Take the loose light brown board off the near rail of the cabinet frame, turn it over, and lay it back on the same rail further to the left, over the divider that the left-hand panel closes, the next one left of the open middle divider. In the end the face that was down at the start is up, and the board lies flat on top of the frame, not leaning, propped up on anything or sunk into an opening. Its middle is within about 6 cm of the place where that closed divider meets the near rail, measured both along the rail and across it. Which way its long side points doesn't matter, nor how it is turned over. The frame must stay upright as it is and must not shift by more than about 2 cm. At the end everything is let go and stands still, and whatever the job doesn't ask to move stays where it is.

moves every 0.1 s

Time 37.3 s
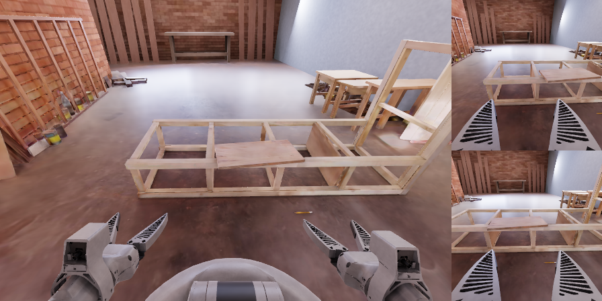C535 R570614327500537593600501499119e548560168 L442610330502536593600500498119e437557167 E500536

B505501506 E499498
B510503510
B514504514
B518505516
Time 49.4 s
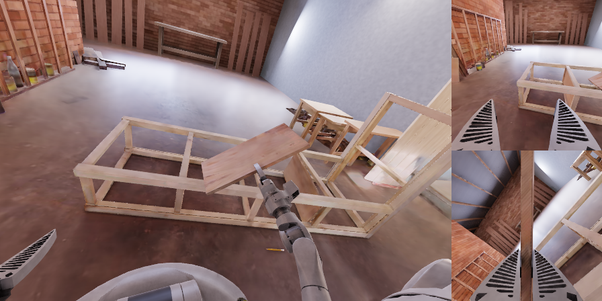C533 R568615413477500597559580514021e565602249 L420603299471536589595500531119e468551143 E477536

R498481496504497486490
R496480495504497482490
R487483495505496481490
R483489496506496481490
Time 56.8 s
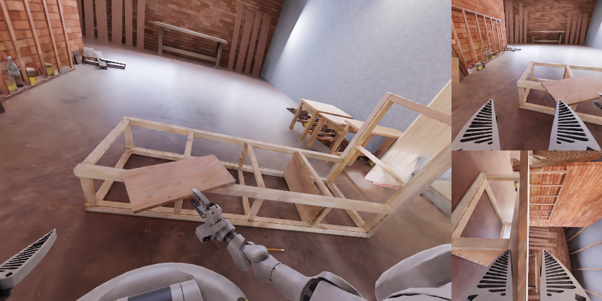C533 R504658395433504574497400503058e576599271 L420603299471536589595500531119e468551143 E477536

R529492473
R520497483
R518482485
R521460484
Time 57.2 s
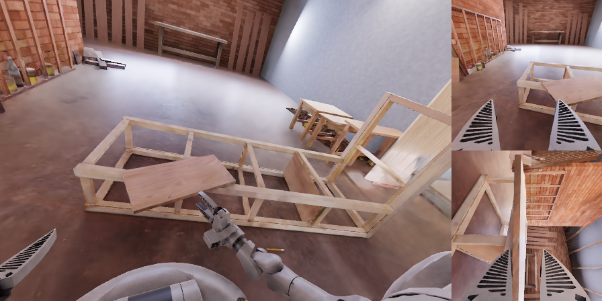C533 R511651388433504574497400503058e588597260 L420603299471536589595500531119e468551143 E477536

R518458482
R512465485
R507480492
R504495497
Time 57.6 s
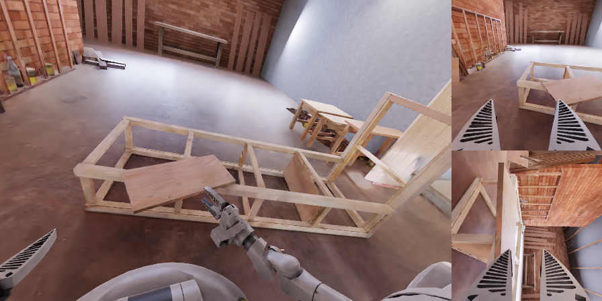C533 R514640383433504574497400503058e599592252 L420603299471536589595500531119e468551143 E477536

R503500501
R503499503
R503499503
R503499503
R503499502
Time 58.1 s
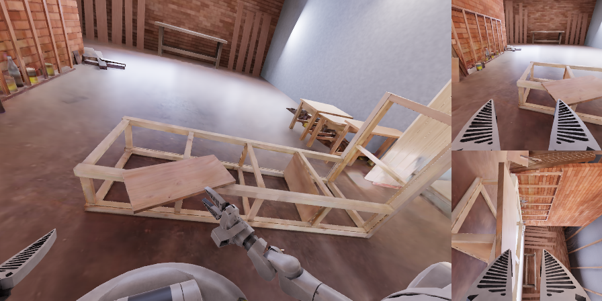C533 R515640383433505574497400504058e600592252 L420603299471536589595500531119e468551143 E477536

R502499501
hold
hold
hold
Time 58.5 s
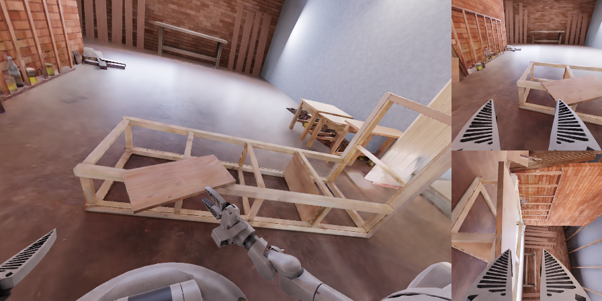C533 R515639383433505574497400504058e600592252 L420603299471536589595500531119e468551143 E477536

hold
hold
hold
hold
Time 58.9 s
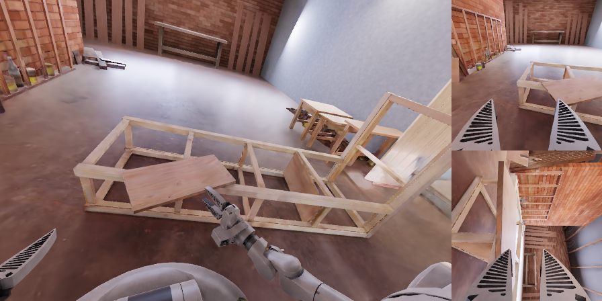C533 R515639383433505574497400504058e600592252 L420603299471536589595500531119e468551143 E477536

hold
hold
hold
hold
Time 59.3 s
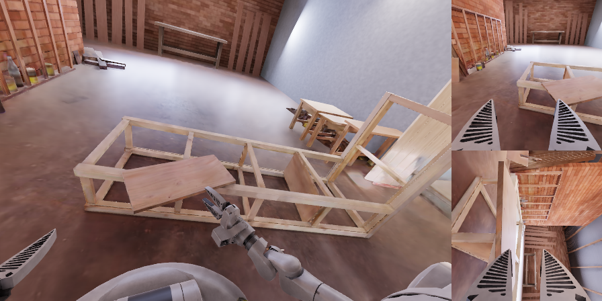C533 R515639383433505574497400504058e600592252 L420603299471536589595500531119e468551143 E477536

done
